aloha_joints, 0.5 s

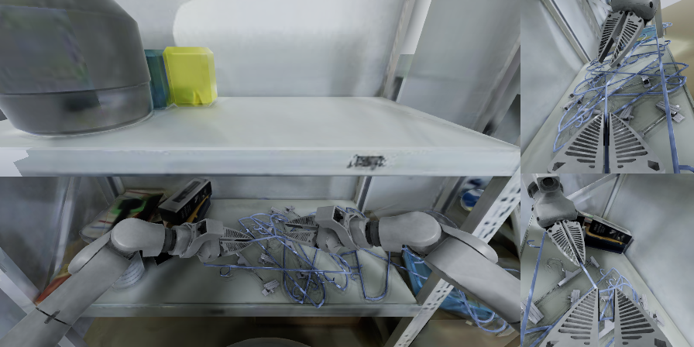R joints -57 -51 -6 -128 11 -24 40, 514 -67 139, 54 69 -48, 84 -36 41, 24. L joints 55 40 6 -117 3 12 -55, 505 63 95, 44 -74 -51, -88 -22 -42, 6. Base. Camera 34 23 617, 87 0 -50, 0 -100 0
[0.958, 0.699, 0.103, -2.042, 0.048, 0.207, -0.968, 0.05, -0.995, -0.898, -0.110, -2.238, 0.191, -0.426, 0.690, 0.20, 0.000, 0.000, 0.000]

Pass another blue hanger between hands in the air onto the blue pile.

[0.958, 0.699, 0.102, -2.041, 0.043, 0.204, -0.968, 0.00, -0.989, -0.888, -0.156, -2.202, 0.159, -0.388, 0.684, 0.22, 0.000, 0.000, 0.000]
